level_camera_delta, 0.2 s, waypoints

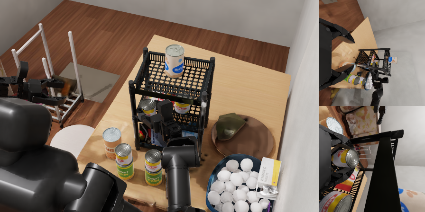R -50 1093 1021, -49 19 85, 87 1 49, 65. L -372 1032 1037, 90 35 27, 29 0 -96, 76. Camera 1337, 0 73 68, 100 0 0

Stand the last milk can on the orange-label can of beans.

R500475499502500500483 L500500500500500500501
